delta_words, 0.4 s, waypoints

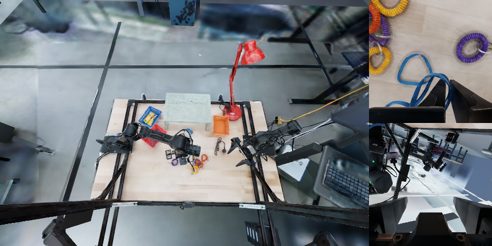R 278 845 176, -82 2 -58, 55 32 -77, 79. L -20 950 225, -1 100 1, -98 -1 -20, 4. Camera 1043, 0 90 43, 100 0 0

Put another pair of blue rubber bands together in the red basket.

R right 0 tipaway 0 L left 141 up 4 away 77 cw 4 close 4
